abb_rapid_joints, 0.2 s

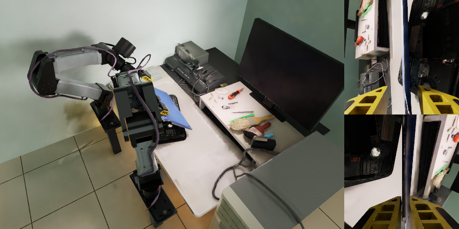R joints 75 85 59 -67 45 -6, 175 -37 133, 68 -22 -70, 71 -4 70, 7. L joints 11 42 29 -43 45 107, 200 150 134, 52 -62 -59, -71 8 -70, 33. Camera -123 -568 787, 36 58 -73, 84 -53 -1
T_ROB_R: MoveAbsJ [74.7,84.9,58.6,-66.6,45.4,-6.4], vmax, fine, tool0;
T_ROB_R: g_MoveTo 7.1;
T_ROB_L: MoveAbsJ [10.8,41.8,28.7,-43.2,44.7,106.7], vmax, fine, tool0;
T_ROB_L: g_MoveTo 33.4;

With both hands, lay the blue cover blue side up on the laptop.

T_ROB_R: MoveAbsJ [75.1,85.3,58.4,-63.7,45.7,-5.9], vmax, fine, tool0;
T_ROB_R: g_MoveTo 1.9;
T_ROB_L: MoveAbsJ [13.7,35.0,30.7,-47.3,29.4,99.9], vmax, fine, tool0;
T_ROB_L: g_MoveTo 34.4;
